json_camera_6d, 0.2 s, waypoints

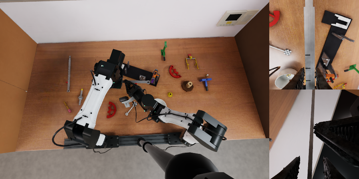R -40 -42 765, -62 -73 30, -31 -13 -94, 31. L -91 -47 768, 4 11 99, 7 -99 10, 13. Camera 949, 0 -31 -95
{"right": {"position": [-0.040, -0.042, 0.765], "rotation": [-0.721, 0.677, 0.148, -0.311, -0.125, -0.942], "gripper": 0.031}, "left": {"position": [-0.091, -0.047, 0.768], "rotation": [-0.997, -0.069, 0.046, 0.073, -0.992, 0.103], "gripper": 0.013}}

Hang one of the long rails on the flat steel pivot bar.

{"right": {"position": [-0.040, -0.042, 0.765], "rotation": [-0.721, 0.677, 0.148, -0.311, -0.125, -0.942], "gripper": 0.000}, "left": {"position": [-0.091, -0.047, 0.768], "rotation": [-0.997, -0.069, 0.046, 0.073, -0.992, 0.103], "gripper": 0.000}}
